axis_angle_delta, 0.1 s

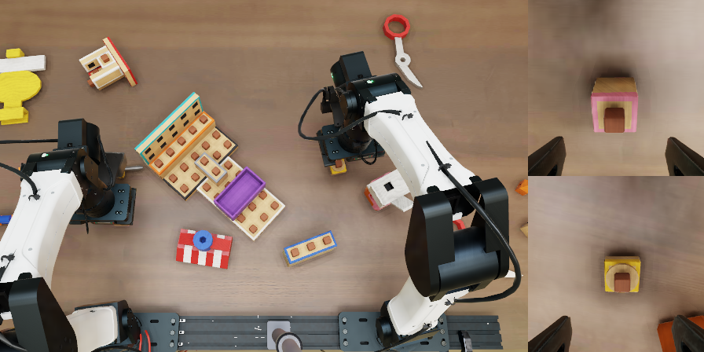R 326 -165 78, -1 2 -100, 19 -98 -2, 65. L 213 275 64, -3 1 -100, -1 -100 -1, 63. Camera 32 -2 896, 29 -1 -96, 0 -100 1

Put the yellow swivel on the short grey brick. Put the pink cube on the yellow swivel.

right position: 0.2 -0.1 -1.0; rotation: -0.95 -0.31 0.03 1.6
left position: 0.7 0.1 0.1; rotation: -0.24 -0.94 0.24 2.2; gripper: 6.3
